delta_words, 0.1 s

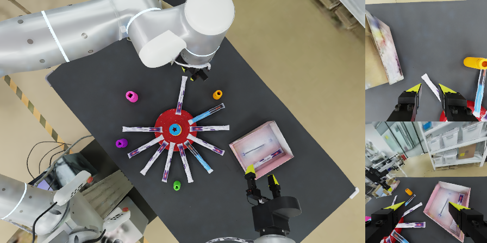R 243 644 -131, 9 64 76, 83 37 -41, 85. L 26 749 218, -8 100 -6, 65 0 -76, 33. Camera 845, 0 100 5, 100 0 0

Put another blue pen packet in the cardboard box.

L right 21 down 6 near 34 cw 4 open 2
